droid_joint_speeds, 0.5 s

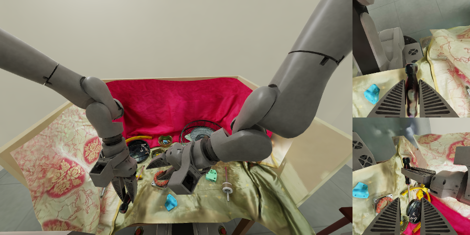R joints 73 -13 -151 -154 35 -20 -26, 165 100 203, 26 66 -70, 25 66 71, 47. L joints -64 42 161 -121 16 -42 -31, 128 205 98, -24 -8 -97, 17 98 -12, 29. Base. Camera -118 25 614, 84 0 -54, -1 -100 0

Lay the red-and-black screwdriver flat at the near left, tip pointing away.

[0.01, -0.01, -0.01, 0.00, -0.01, 0.01, 0.00, 0.60, 0.08, 0.05, -0.02, -0.20, -0.23, 0.41, -0.41, 0.84, 0.000, 0.000, 0.000]
